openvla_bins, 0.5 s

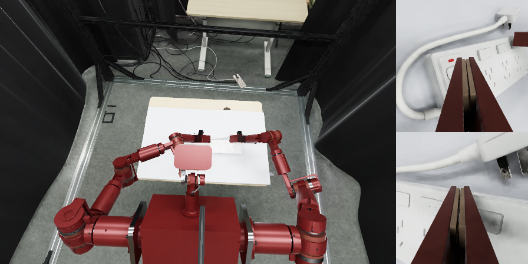R 218 53 1359, -43 8 90, 90 8 42, 0. L 58 49 1326, 63 8 77, 77 -3 -63, 0. Camera 1296, 0 -42 -91

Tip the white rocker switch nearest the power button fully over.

123 126 121 128 128 128 0 121 124 118 128 128 129 138
